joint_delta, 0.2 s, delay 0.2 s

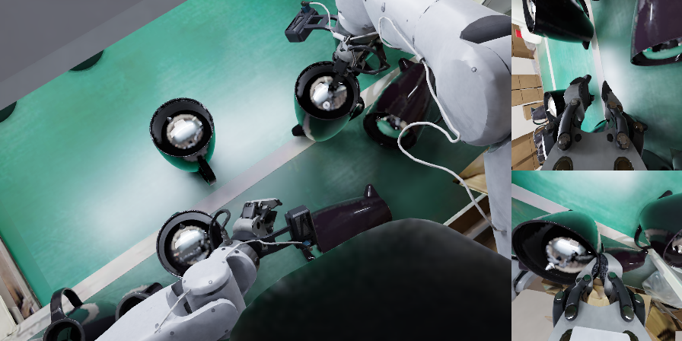R joints 37 -82 -96 -62 66 -32 50, 515 -329 211, -3 2 -100, 51 -86 -3, 3. L joints 35 -56 -5 -119 81 -8 -46, 337 -67 179, 46 -62 -63, -78 6 -62, 17. Camera 184 38 1045, 26 -13 -96, -45 -89 0

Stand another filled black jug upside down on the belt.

R489532522527598631556497 L532503553508601537556501
